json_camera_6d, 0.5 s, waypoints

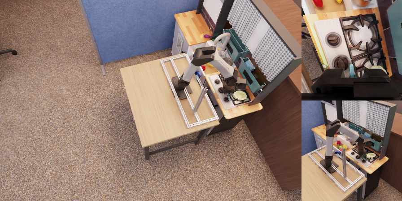R 556 -42 1469, 23 16 96, 97 -9 -22, 13. Camera 1454, 0 -46 -89
{"arm": {"position": [0.556, -0.042, 1.469], "rotation": [-0.051, -0.982, 0.180, 0.971, -0.091, -0.220], "gripper": 0.013}}

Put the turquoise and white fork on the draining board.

{"arm": {"position": [0.556, -0.064, 1.446], "rotation": [-0.056, -0.982, 0.179, 0.970, -0.096, -0.222], "gripper": 0.005}}
